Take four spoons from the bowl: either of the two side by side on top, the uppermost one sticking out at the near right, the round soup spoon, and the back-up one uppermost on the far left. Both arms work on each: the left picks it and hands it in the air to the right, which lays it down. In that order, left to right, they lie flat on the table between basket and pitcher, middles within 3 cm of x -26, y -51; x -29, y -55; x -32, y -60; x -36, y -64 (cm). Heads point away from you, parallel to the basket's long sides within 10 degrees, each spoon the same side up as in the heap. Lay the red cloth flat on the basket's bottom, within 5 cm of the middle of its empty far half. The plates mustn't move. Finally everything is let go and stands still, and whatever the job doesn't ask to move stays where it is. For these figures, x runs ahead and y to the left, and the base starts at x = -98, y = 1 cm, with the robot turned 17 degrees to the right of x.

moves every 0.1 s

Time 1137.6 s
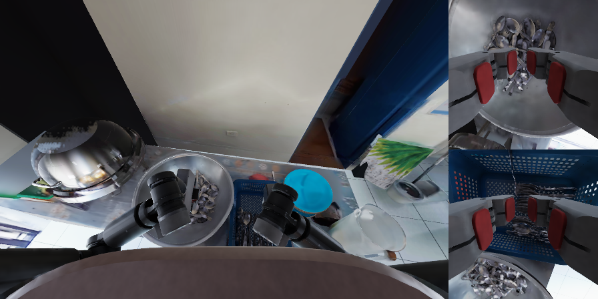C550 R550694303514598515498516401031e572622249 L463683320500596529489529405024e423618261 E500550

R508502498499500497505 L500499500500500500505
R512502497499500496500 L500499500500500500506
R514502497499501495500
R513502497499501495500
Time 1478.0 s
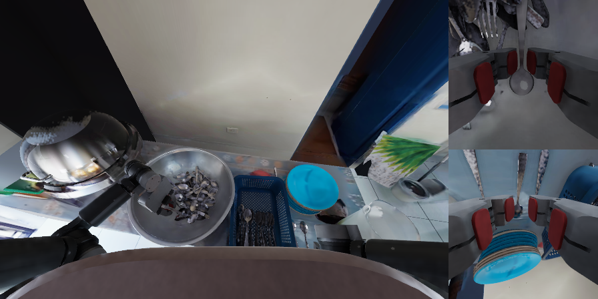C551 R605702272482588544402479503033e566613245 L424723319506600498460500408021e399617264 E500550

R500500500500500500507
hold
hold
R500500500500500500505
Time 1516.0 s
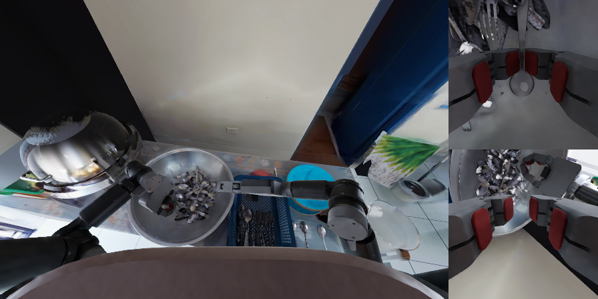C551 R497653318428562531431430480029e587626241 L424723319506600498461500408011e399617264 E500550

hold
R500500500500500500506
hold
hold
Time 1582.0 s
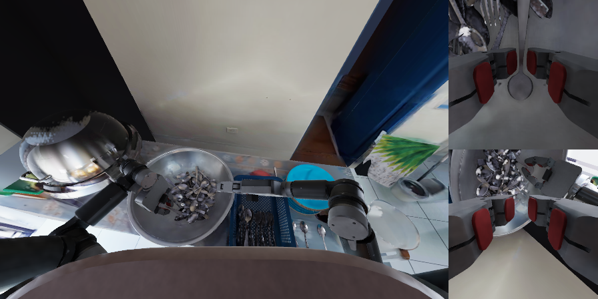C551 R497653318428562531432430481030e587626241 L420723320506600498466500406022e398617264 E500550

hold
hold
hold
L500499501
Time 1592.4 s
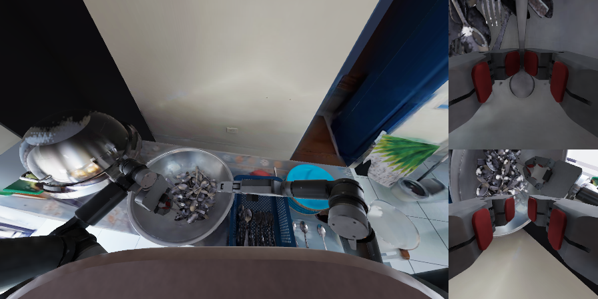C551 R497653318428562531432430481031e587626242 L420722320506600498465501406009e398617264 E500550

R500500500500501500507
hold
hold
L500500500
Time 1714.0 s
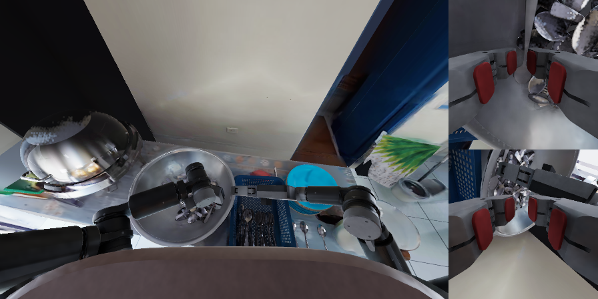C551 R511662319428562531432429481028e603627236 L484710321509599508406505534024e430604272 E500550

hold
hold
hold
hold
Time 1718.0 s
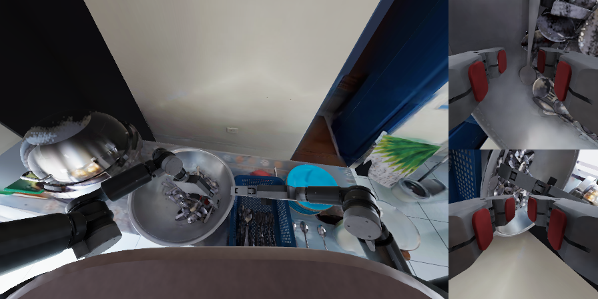C551 R511663319427562531432429481031e603627236 L483708321540591491415541534056e411604280 E500550

R500500500500500500507
hold
L500500500500500500505
R500500500500500500506
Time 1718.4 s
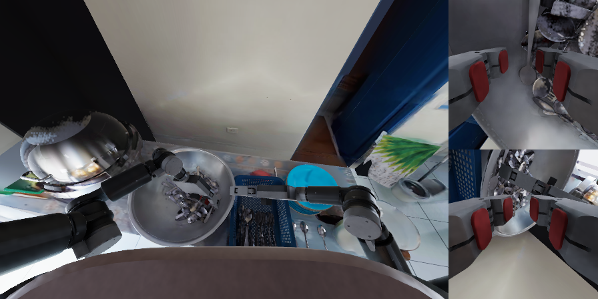C551 R511663319427562531432429481034e603627236 L483708321540591491415541534055e411604280 E500550

hold
hold
hold
hold
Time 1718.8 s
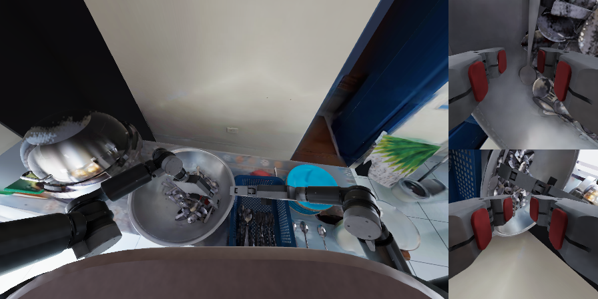C551 R511663319427562531432429481032e603627236 L483708321540591491415541534058e411604280 E500550

hold
hold
R500500500500500500505 L500500500500500500505
hold
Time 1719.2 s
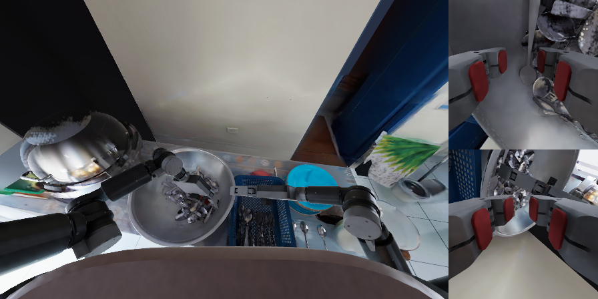C551 R511662319427561531432429481029e603627236 L483708321540591491415541534055e411604280 E500550

hold
R500500500500500500507 L500500500500500500505
hold
hold
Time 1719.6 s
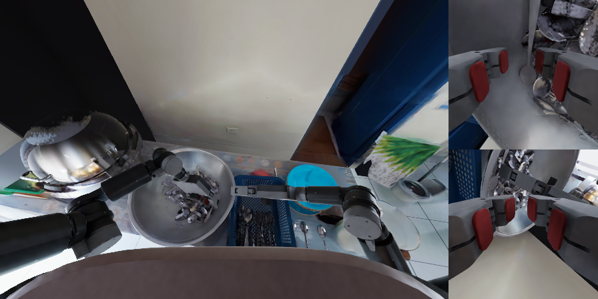C551 R511662319427562531432429481030e603627236 L483708321540591491415541534055e411604280 E500550

R500500500500500500507 L500500500500500500505
hold
hold
R500500500500500500506 L500500500500500500506
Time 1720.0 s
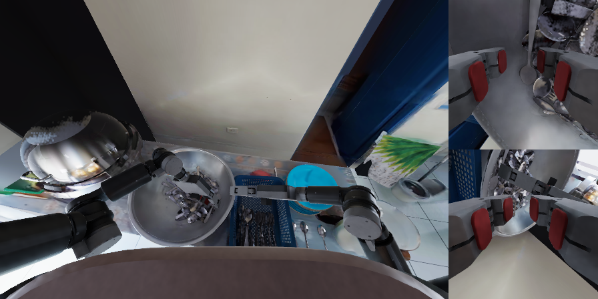C551 R511662319427562531432429481034e603627236 L483708321540591491415541534058e411604280 E500550

hold
hold
L500500500500500500506
hold
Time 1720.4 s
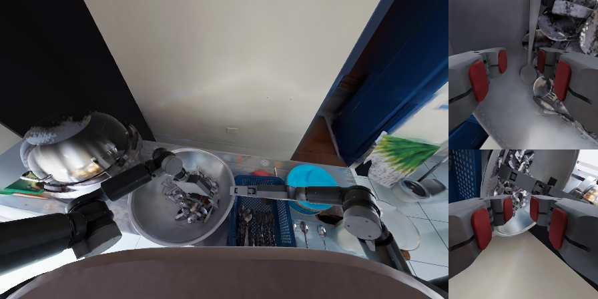C551 R511662319427562531432429481033e603627236 L483708321540591491415541534055e411604280 E500550

hold
L500501500500500500505
R500501500500500500507
hold
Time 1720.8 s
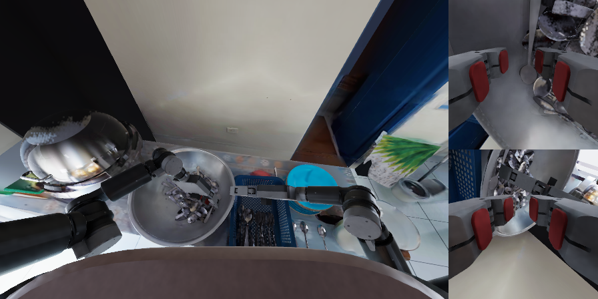C551 R511662319427562531432429481029e603627236 L483708321540591491415541534055e411604280 E500550

L500500500500500500507
R500500500500500500507
hold
L501500500500500500508
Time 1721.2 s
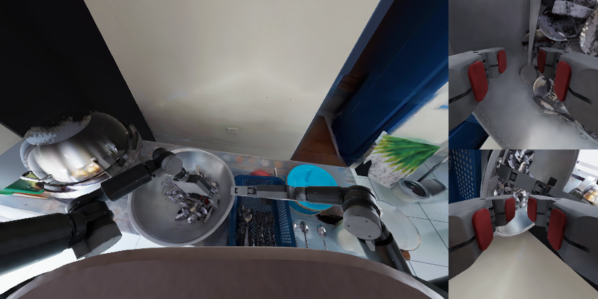C551 R511662319427562531432429481030e603627236 L483708321540591491415541534058e411604280 E500550

R500500500500500500507
hold
L500500500500500500507
R500500500500500500508
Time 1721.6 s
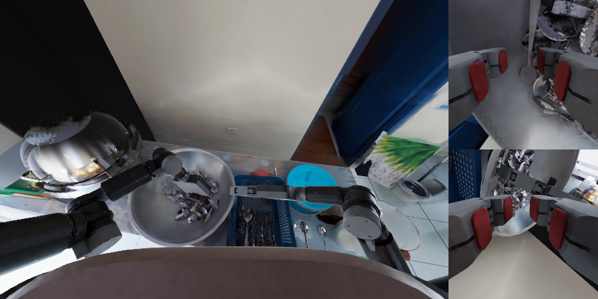C551 R511662319427562531432429481034e603627236 L483708321540591491415541534054e411604280 E500550

hold
L500500500500500500508
R500500500500500500506
hold
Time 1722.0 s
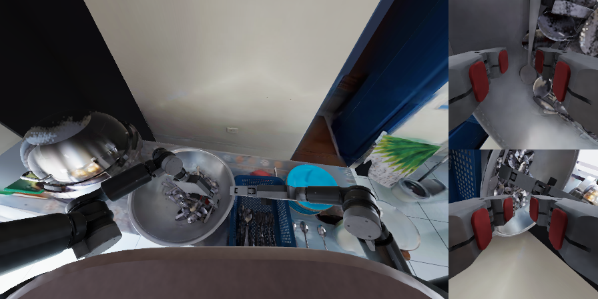C551 R511662319427562531432429481030e603627236 L483708321540591491415541534056e411604280 E500550

L500500500500500500507
R500500500500500500505
hold
L500500500500500500508
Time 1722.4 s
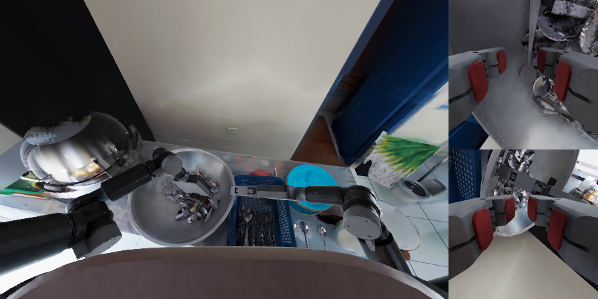C551 R511662319427562531432429481030e603627236 L483708321540591491415541534058e411604280 E500550

R500501500500500500505
hold
L500500500500500500507
hold
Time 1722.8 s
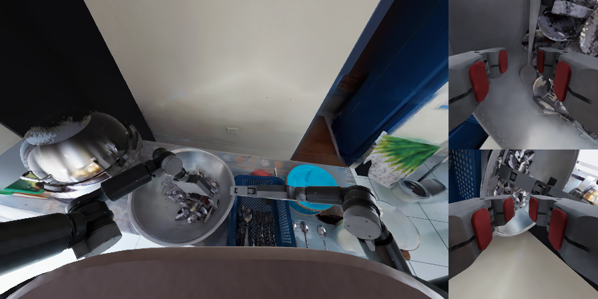C551 R511663319427561531432429481031e603627236 L483708321540591491415541534055e411604280 E500550

hold
L501500500500500500506
hold
R500500500500500500506
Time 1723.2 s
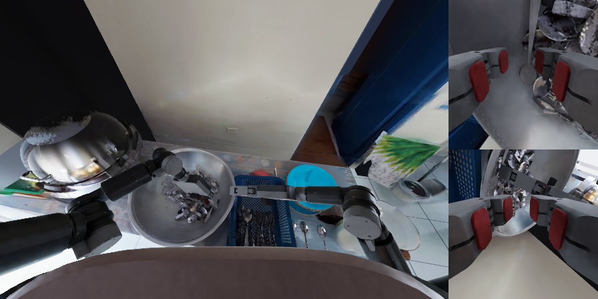C551 R511663319427561531432429481033e603627236 L483708321540591491415541534055e411604280 E500550

L500500500500500500508
hold
R501500500500500500507
L500500500500500500505
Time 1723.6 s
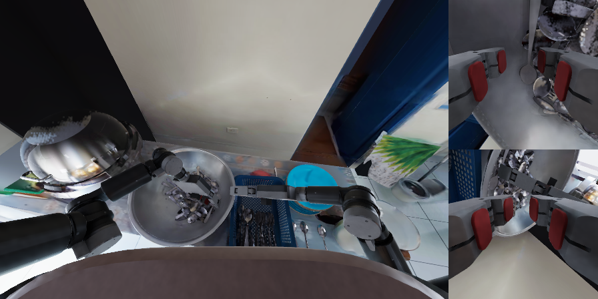C551 R511663319427561531432429481033e603627236 L483708321540591491415541534060e411604280 E500550

hold
R500500500500500500505
L500500500500500500508
hold
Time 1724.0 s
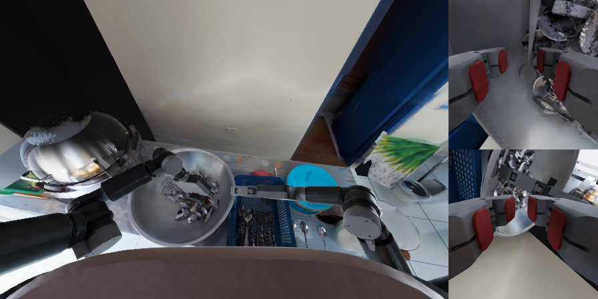C551 R511663319427562531432429481030e603627236 L483708321540591491415541534054e411604280 E500550

hold
L500500500500500500505
hold
hold
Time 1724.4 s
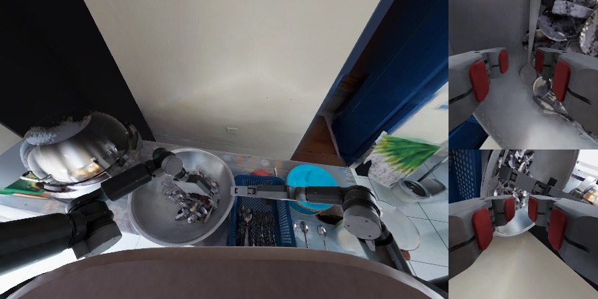C551 R511663319427562531432429481031e603627236 L483708321540591491415541534055e411604280 E500550

R500500500500500500506 L500500500500500500508
hold
hold
R500500500500500500507 L500501500500500500507
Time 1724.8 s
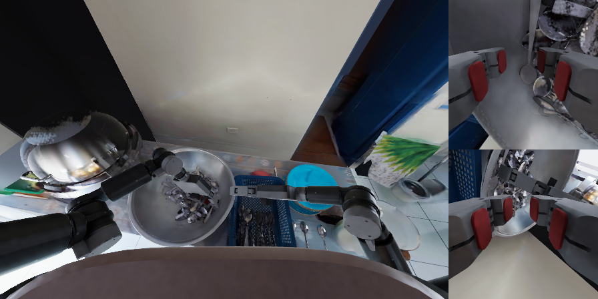C551 R511663319427562531432429481033e603627236 L483708321540591491415541534056e411604280 E500550

hold
hold
R500500500500500500505 L500500500500500500505
hold
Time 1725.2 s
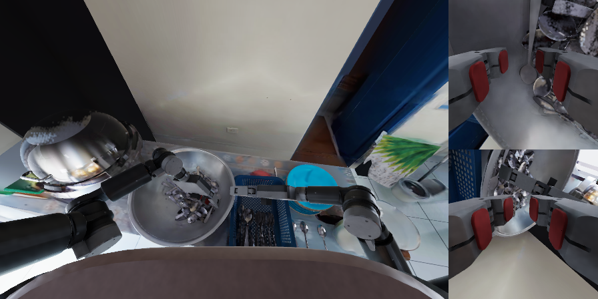C551 R511663319427561531432429481033e603627236 L483708321540591491415541534053e411604280 E500550

hold
R500500500500500500506
hold
hold
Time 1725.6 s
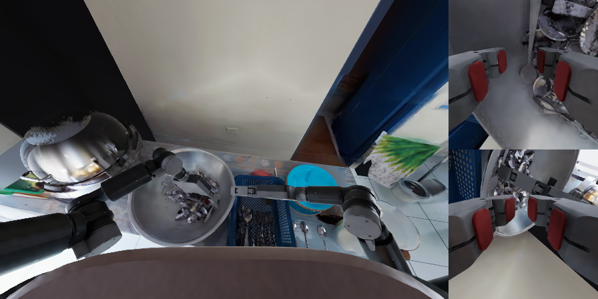C551 R511663319427561531432429481030e603627236 L483708321540591491415541534058e411604280 E500550

hold
hold
hold
hold
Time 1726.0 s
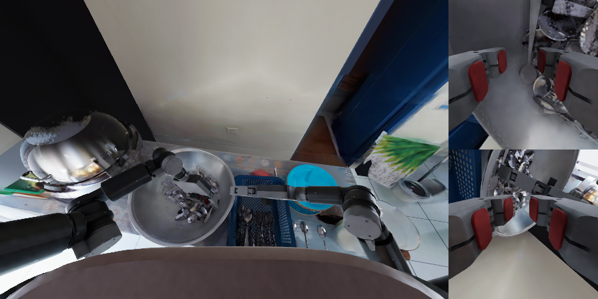C551 R511663319427561531432429481034e603627236 L483708322540591491415541534055e411604280 E500550

hold
hold
hold
R500500500500500500506
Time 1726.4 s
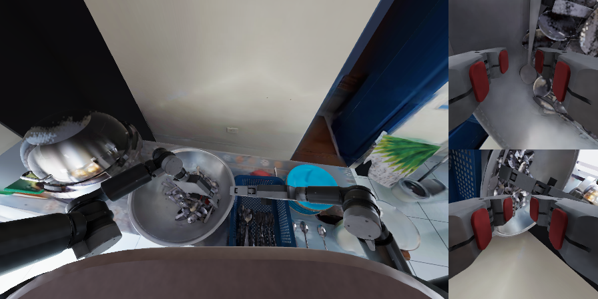C551 R511663319427561531432429481035e603627236 L483708322540591491415541534052e411604280 E500550

L500500500500500500505
hold
R500501500500500500506
L500500500500500500506
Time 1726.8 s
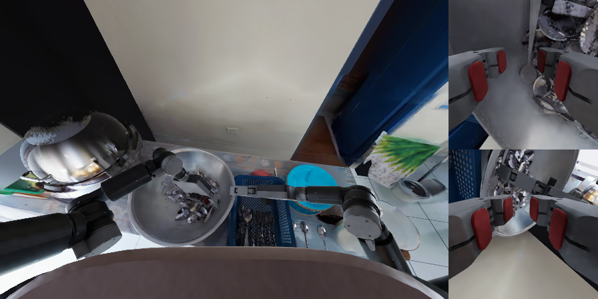C551 R511662319427561531432429481030e603627236 L483708322540591491415541534058e411604280 E500550

hold
R500500500500500500506 B505500500
L500500500500500500507 B510500500
B515500500
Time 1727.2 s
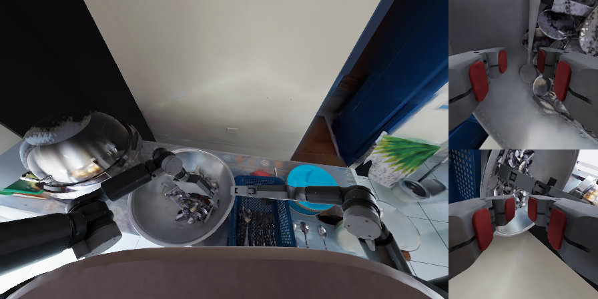C551 R511662319427561531432429480031e603627237 L483708322540591491415541534055e411604280 E500550

B518499500
L500500500500500500506 B519499500
B519499500
B519499500
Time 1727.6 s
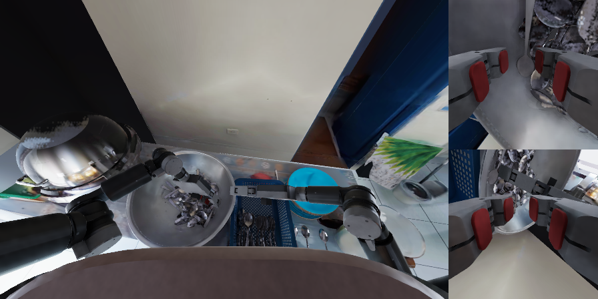C551 R513660321427561530432429480032e606625240 L486705324540591491415541533052e414601281 E500550

L500500500500500500507 B519499500
B514499500
B509499500
R500500500500500500505 L500500500500500500506
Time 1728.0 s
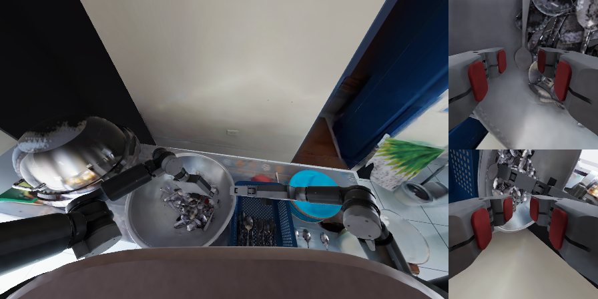C551 R510663316427561531432429481033e601628233 L482708319540591491415541534059e409604277 E500550

hold
hold
R500500500500500500506 L500500500500500500507
hold
